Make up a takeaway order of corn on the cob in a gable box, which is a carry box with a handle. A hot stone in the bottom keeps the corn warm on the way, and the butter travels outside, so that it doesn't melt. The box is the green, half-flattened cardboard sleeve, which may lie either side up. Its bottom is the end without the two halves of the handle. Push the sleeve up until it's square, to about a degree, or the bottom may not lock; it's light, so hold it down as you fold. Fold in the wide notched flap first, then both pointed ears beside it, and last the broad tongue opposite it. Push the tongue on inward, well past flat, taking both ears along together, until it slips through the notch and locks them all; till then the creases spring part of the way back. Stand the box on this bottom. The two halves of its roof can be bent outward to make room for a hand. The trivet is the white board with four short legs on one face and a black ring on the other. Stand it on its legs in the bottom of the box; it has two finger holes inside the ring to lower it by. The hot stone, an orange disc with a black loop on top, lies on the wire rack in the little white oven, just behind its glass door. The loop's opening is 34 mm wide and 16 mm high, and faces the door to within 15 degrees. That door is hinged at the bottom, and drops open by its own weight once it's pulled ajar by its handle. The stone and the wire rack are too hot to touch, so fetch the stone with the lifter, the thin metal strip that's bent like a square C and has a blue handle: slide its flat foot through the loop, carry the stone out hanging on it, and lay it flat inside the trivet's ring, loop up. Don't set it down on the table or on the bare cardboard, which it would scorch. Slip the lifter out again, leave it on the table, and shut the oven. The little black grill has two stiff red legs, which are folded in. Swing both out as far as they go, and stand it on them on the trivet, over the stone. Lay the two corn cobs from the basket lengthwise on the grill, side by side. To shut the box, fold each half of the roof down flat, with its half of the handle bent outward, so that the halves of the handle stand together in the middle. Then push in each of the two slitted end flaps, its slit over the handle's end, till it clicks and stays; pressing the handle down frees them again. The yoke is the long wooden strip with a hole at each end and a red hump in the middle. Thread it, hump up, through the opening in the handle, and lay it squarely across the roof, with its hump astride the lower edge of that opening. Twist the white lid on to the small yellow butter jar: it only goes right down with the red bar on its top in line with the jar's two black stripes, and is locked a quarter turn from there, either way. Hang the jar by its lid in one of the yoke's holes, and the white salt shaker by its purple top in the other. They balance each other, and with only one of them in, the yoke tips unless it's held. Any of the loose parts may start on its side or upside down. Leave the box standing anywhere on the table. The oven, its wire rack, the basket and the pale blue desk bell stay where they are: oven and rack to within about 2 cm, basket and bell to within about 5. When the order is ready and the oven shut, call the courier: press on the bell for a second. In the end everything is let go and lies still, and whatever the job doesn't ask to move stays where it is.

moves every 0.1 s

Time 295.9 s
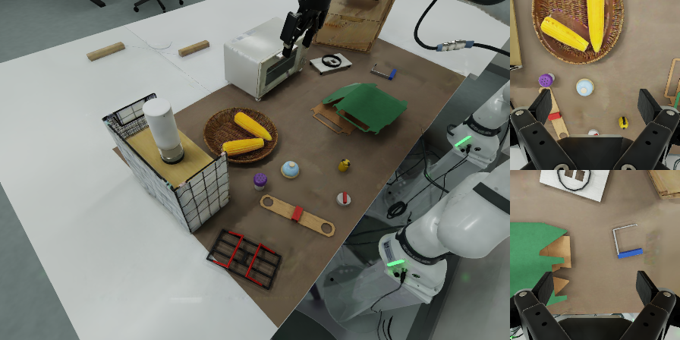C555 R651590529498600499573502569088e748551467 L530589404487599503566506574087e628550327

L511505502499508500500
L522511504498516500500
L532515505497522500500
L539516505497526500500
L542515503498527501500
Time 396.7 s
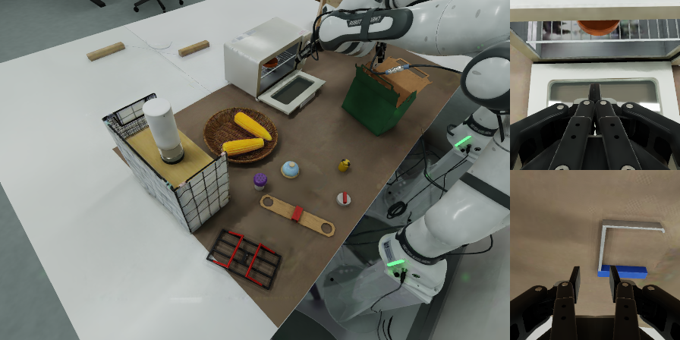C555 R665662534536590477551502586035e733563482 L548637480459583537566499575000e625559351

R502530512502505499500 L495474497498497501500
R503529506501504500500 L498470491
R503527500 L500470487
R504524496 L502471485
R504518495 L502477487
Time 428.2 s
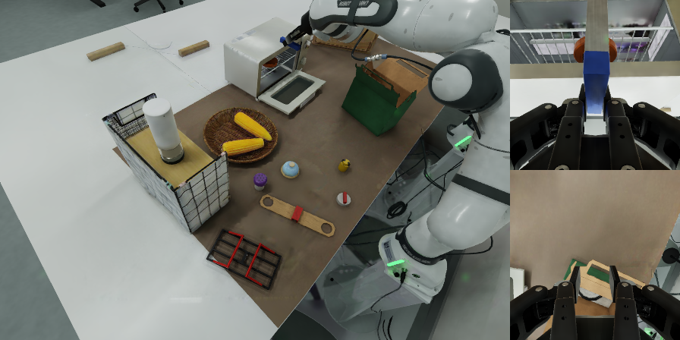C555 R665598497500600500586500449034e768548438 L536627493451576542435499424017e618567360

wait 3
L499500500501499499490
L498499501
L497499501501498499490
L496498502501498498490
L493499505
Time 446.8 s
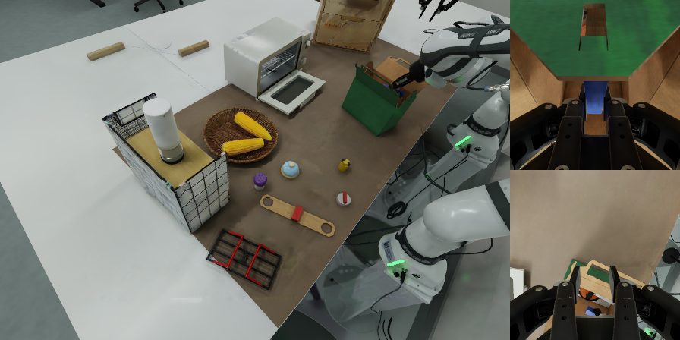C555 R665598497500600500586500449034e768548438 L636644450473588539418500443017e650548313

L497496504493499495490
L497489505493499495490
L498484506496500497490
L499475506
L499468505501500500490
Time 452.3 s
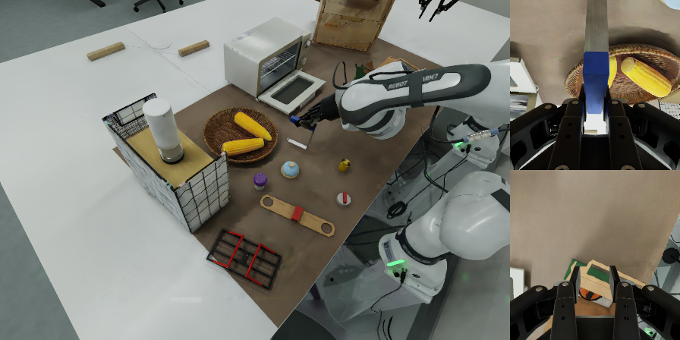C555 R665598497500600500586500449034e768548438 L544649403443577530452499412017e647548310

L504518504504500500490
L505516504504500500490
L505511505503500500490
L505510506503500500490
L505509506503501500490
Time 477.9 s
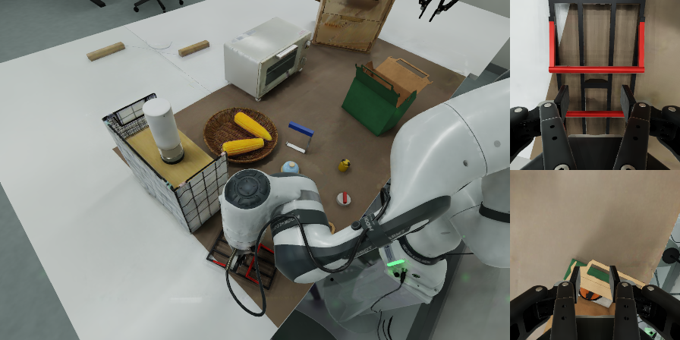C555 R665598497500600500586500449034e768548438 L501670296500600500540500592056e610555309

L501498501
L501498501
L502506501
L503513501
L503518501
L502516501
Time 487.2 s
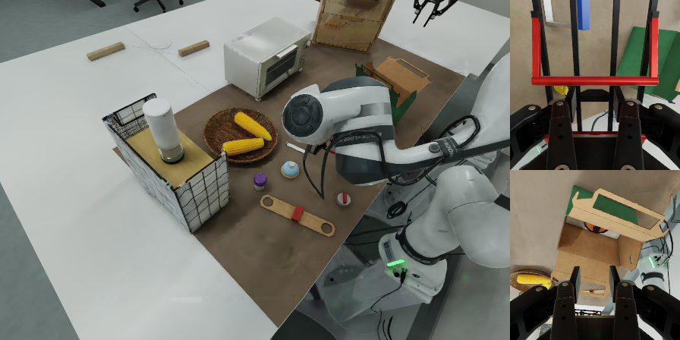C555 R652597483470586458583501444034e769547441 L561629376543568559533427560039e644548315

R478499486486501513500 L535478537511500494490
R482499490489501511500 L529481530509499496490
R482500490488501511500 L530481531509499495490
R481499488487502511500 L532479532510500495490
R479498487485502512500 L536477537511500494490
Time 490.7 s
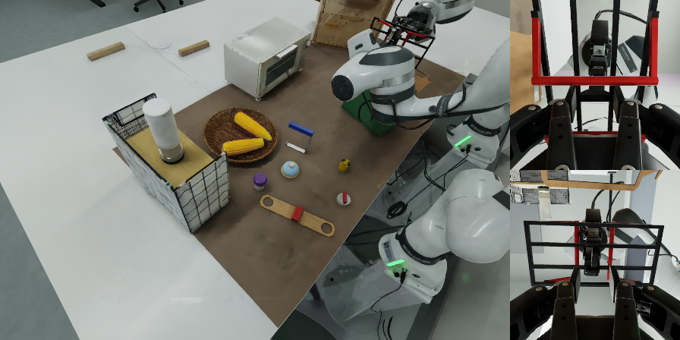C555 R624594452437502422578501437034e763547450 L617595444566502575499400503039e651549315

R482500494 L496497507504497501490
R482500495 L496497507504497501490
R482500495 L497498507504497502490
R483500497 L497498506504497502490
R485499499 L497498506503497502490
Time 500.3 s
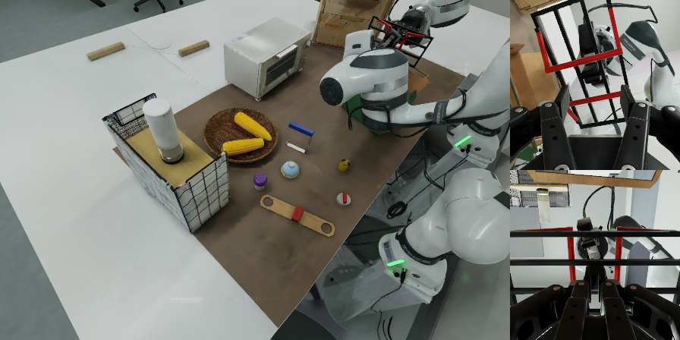C555 R615595443437507423577500437009e760547450 L606593433566506575528405483055e651548314

R508497507520501483492 L503496496515507526460
R508496508521502482492 L503497496515507527460
R507497508521502482492 L503497496514508527469
R505500508521502482492 L503498497514507527486
R504500509521502482492 L503498498514507527493
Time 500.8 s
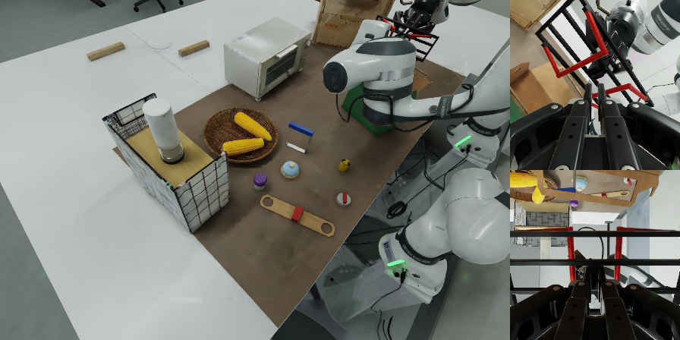C555 R619594444442540429578501437009e766547445 L607591432568514572552422466008e653549313

R503501510521503482492 L503499499514507527500
R503500512520503482492 L503499499514507527500
R502499512520503483492 L503500500514506527500
R502498513520503483492 L502500501513506527500
R503498512520502483492 L502500501513506528500
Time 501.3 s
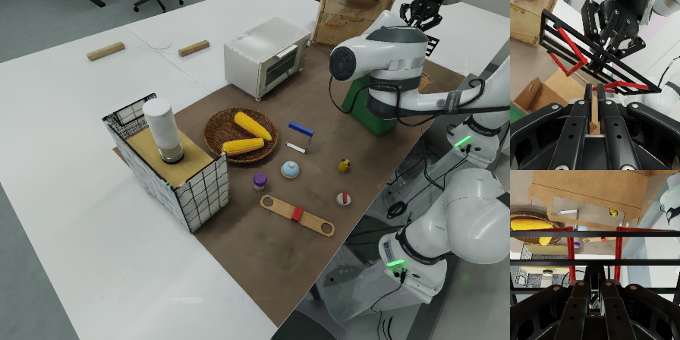C555 R623594446453568444577501436009e767547442 L609589431567521571569447450007e655549311

R504497512520501482492 L502500501513506528500
R504497512520501482492 L502500501514506528500
R502497512519501482492 L502500501514506528500
R500497513519501483492 L504501502513506527500
R499496513518501483492 L505502503513506527500
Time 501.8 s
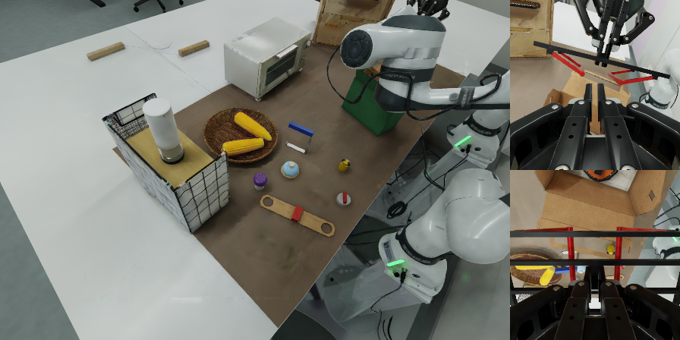C555 R627593448468588464577501436009e765547442 L610588432564528572577476441007e659550309

R496496512512500488492 L509506509510505523500
R493496510506500493492 L512509514508504518500
R492498509502500496492 L514512515505503514500
R492499509 L510511511503502509500
R493499507 L507510510502501506500
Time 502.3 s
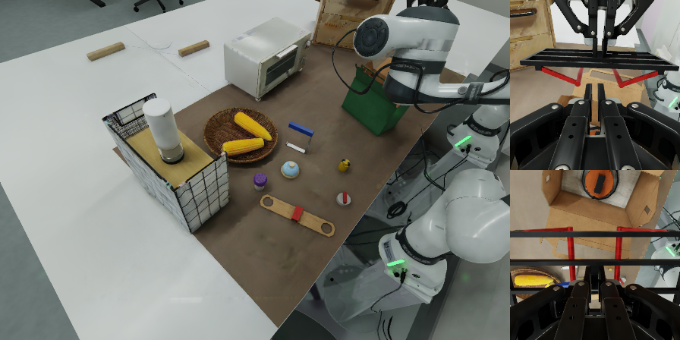C555 R628593450477594473577500436009e760548445 L615589436561534572577497436007e662551308

R493499506 L505508509502501504500
R494499505 L505508509502501503500
R494499505 L506507510502501503500
R494499505 L505507510503500502500
R494499506 L505506511503500502500
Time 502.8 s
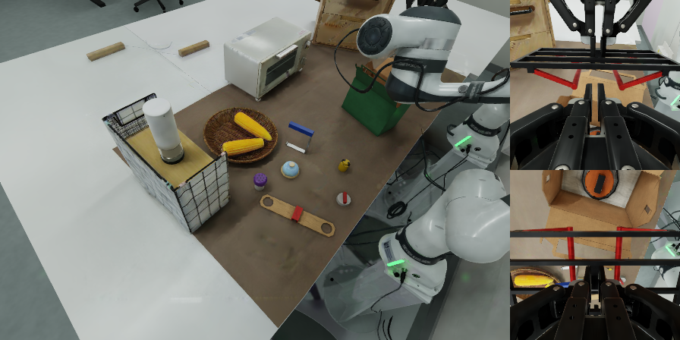C555 R628593450477594473577500436009e760548445 L617591438561535572577498436007e662551308

R495499506 L505506511503500502500
R495499506 L504505509
R495500505 L502504507
R495500503 L500503505
R496500503 L499503504
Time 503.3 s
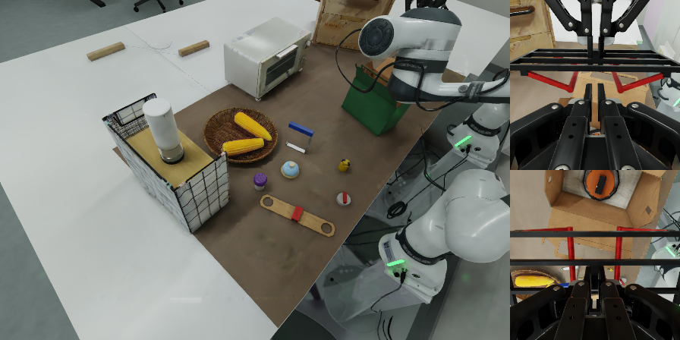C555 R627593450478594473577500436009e759548446 L618592440560535572577499436007e662551308

R496499503 L499502504
R497499503 L499502503
R497499503 L499501503
R497500503 L499501503
R497500503 L499501502
R497500503 L500501502
R497500503 L500501502
R497500503 L499501502
R497500502 L499501502
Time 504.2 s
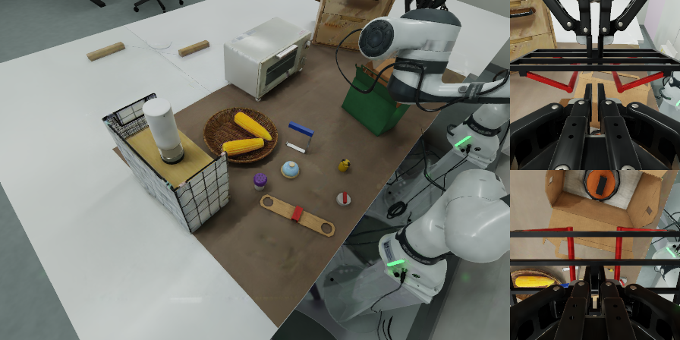C555 R627593451478594474577500436009e759548446 L618592440560534572577501436007e662551308

R497499502 L499501502
R498499501 L499501502
L499501502
L499501502
hold
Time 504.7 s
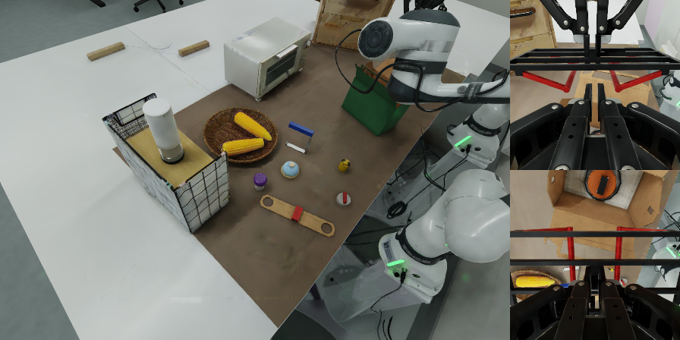C555 R626592451478594474577500436009e758548447 L618592440560534572577501436007e662551308

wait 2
L500498500
L500498500
L500498500
L500498500
L500498500
L500498500
L499498500
hold
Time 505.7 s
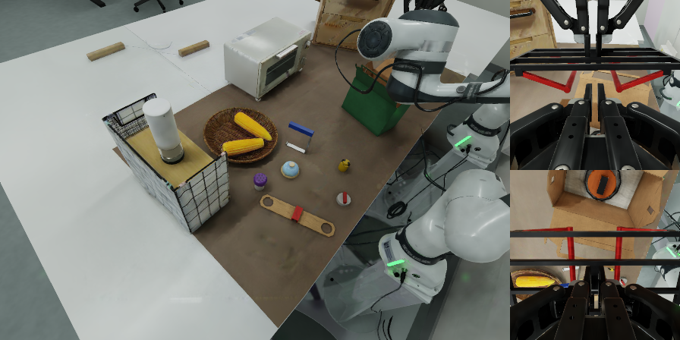C555 R626592451478594474577500436009e758548447 L618592441560534572577501436007e661550308

hold
hold
hold
hold
hold
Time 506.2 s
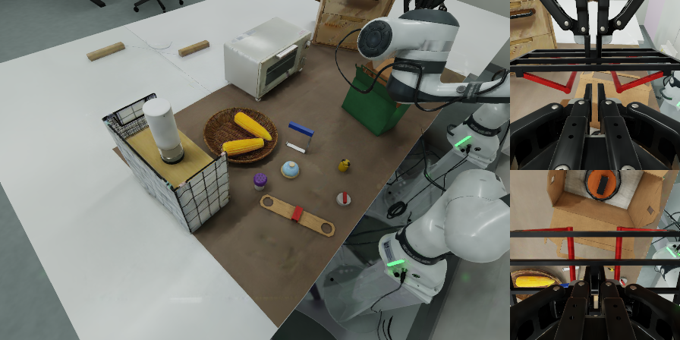C555 R626592451478594474577500436009e758548447 L618592441560534572577501436007e661550308

hold
hold
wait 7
L507503507
L513506515501501499500
L517508520
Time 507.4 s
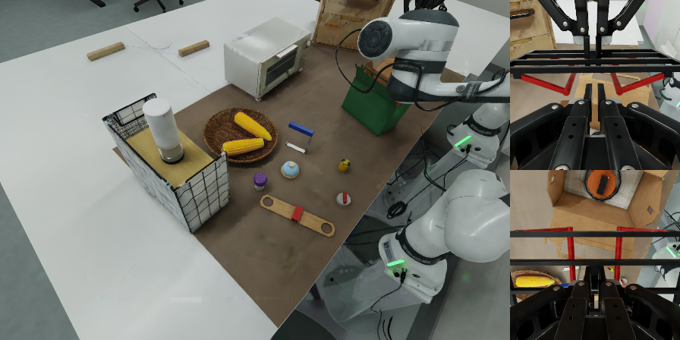C555 R626592451478594474577500436009e758548447 L620593442560534572576501436007e661550309

L519510523
L513508517
L507504511
L502501506
L500500504
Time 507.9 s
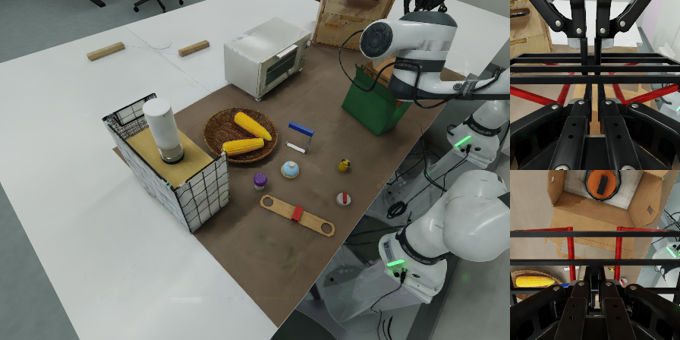C555 R626592451478594474577500436009e758548447 L623595446561533572576500435007e659550310

L500500503
L500500503
L500501503501499501516
L500502503501499501516
L501502502501500501525
L501502501501500501513
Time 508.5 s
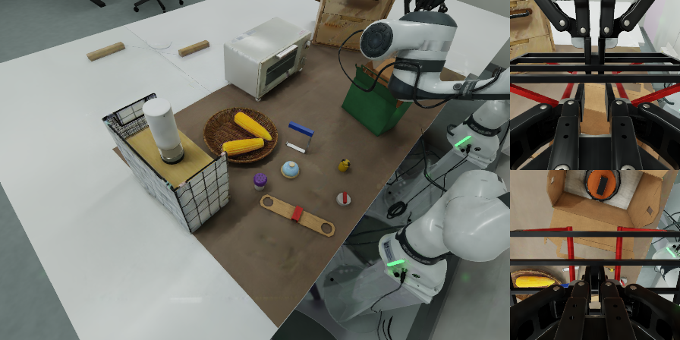C555 R626592451478594474577500436009e758548447 L623596447560533572577500436027e659550310

L502502501501500501520
R499504498 L503500500501501501512
R499504498 L501503499501500501522
R498503498 L501506498501500501513
R498501498 L500509497501500500527
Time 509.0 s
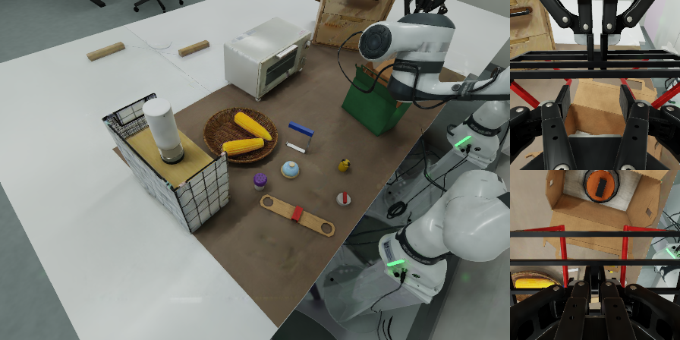C555 R627593451479594474576499435009e758548446 L623596447560533572577500436054e659550310

R497498499 L499513496501500500518
R496497499 L499514496501500500532
R496496499 L498515495501500500519
R496495499 L494512499500500500516
R496495499 L489510503
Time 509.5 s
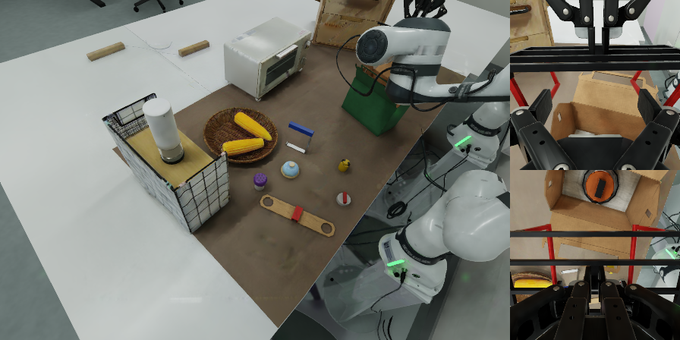C555 R627594451479594474576499435009e758548446 L622599447561533572576500435087e658550311

R496495499 L485507507
R496495499 L481505511
R496496499 L478504514
R497496499 L476503515
R498498498 L480503511
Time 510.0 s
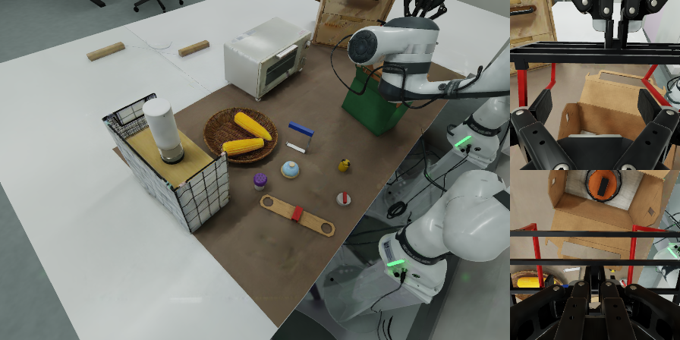C555 R626592452477594474576501435009e758548446 L619599451561532572576500436087e653549314

R499499498 L484503506
R501501496 L487504503
R503502495 L488503501
R503502495 L489503500
R503502495 L489503500
R503502495 L496503494
R503502495 L503503488
R503502495 L510503482
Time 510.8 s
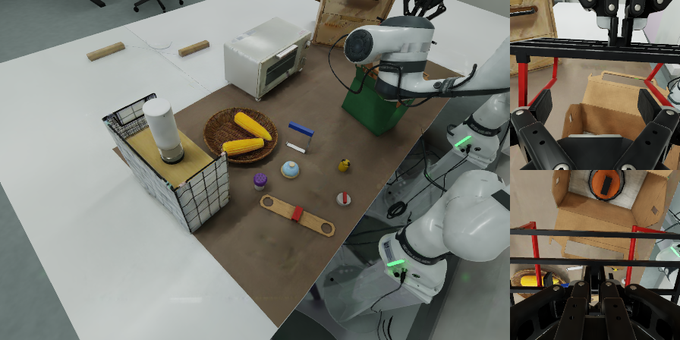C555 R626592452476594475576502435009e758548446 L618600452562531572576499435087e652549315

R503502495 L517503476
R502501496 L521503473
L523502472
L522501474
L516500478
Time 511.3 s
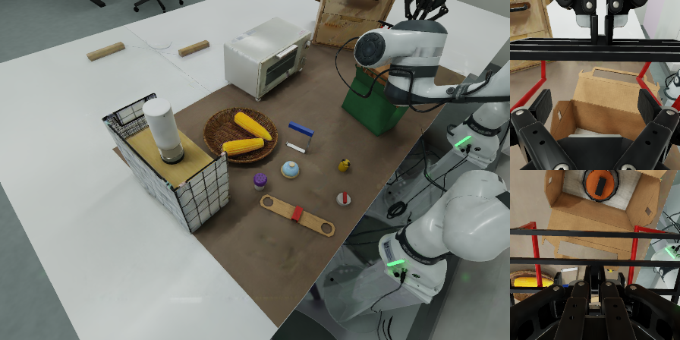C555 R627593450479594474577500436009e758548446 L623601447561534572576501435087e657550311

R497499503 L515499481
R497500503 L515499482
R497500503 L515499483
R497500503 L516498483
R497500503 L516498483
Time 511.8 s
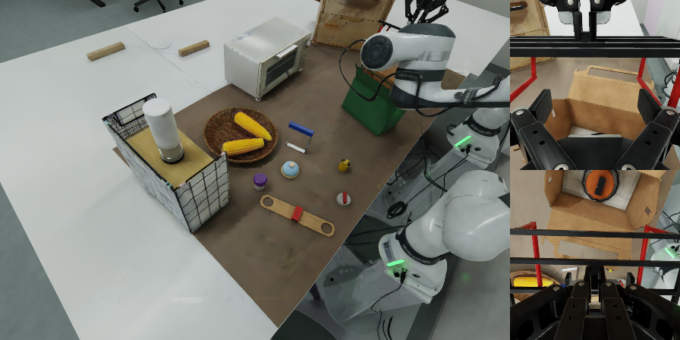C555 R627592450479594474577500436009e758548446 L625601444560534572576502435087e661550308

R497500503 L516498483
R497500503 L514498485
R497500503 L512498487
R497500503 L510498488
R497500503 L510498489
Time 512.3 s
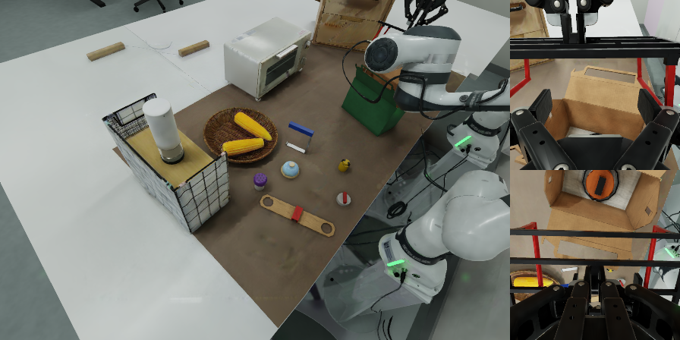C555 R627593450479594474577499436009e758548446 L627601442560534573577502436087e663551306

R498499503 L509499490
R498499503 L509499491
R498499503 L509499491
R498499503 L509500491
R498499503 L509500491
R498499503 L509500492
R498499502 L509500492
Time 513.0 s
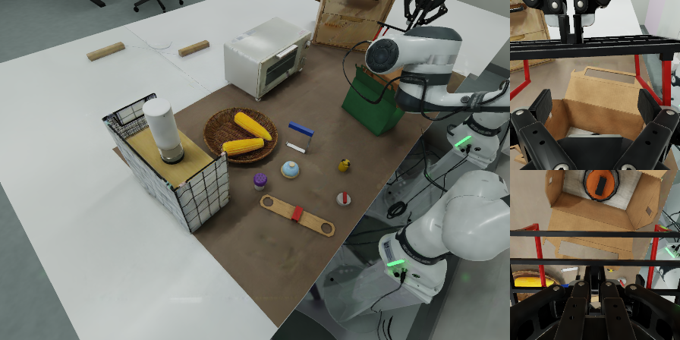C555 R627593451479594474577499436009e758548447 L627601442560533573577502436087e663551306

R498499501 L509500492
L509500492
L509500492
L509500492
L509500492
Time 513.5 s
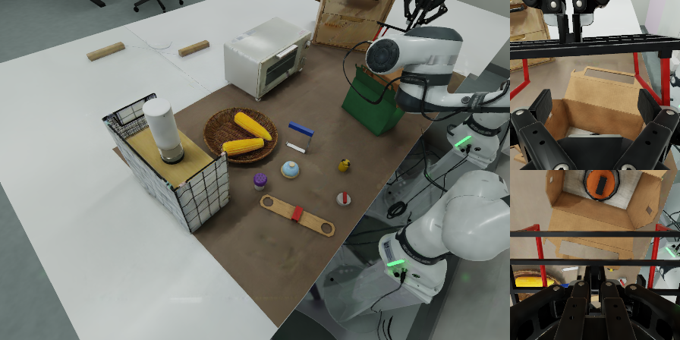C555 R627592451478594473577499436009e758548447 L627600442559533573577502437087e664551305

L509501493
L509501493
L509501493
L509501493
L509501493
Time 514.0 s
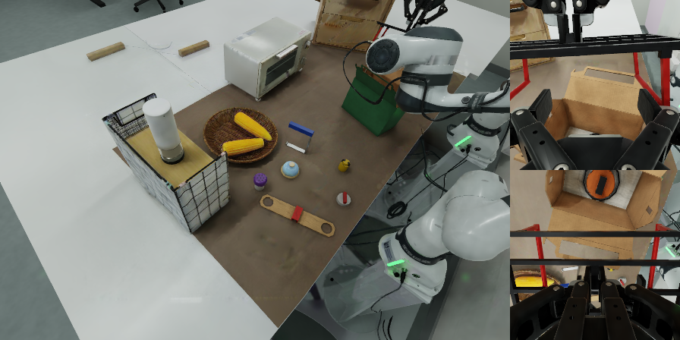C555 R627592451478594473577499436009e758548447 L627600442559533573577502437087e664551305

L509501493
L509501493
L509501493
L509501493
L509501493
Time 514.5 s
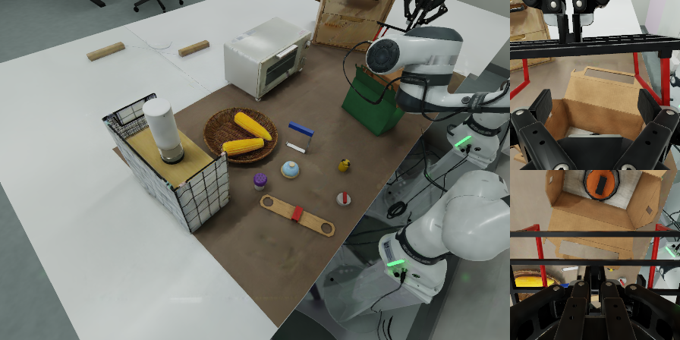C555 R627592451478594473577499436009e758548447 L627600442559533573577502437087e664551305

L509501493
L497496486
L484492479
L473488472
R501502500 L476491474
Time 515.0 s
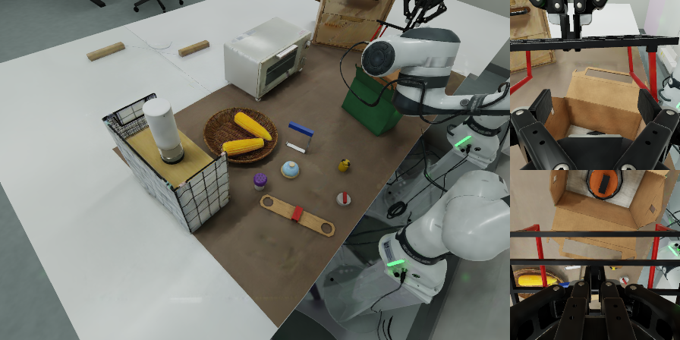C555 R625592452477594474576501435009e758548447 L622598438560531574577501436087e663551304

R503503498 L469495476497502503500
R504502495 L464499479496502505500
R505502493 L456501478495503506500
R505501493 L462502484495503505500
R505501493 L459510487494504507500
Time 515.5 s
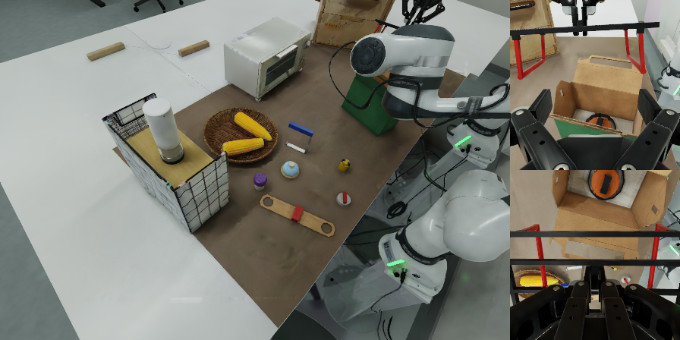C555 R625592453477594474576500435009e757548447 L611596429559536572577502436087e661551305

R505501493 L457517490493505509500
R505501493 L453522489492507511500
R505501493 L460519492493506509500
R508508494503502497491 L458520491493507509500
R511515496506505494491 L456522490493507510500
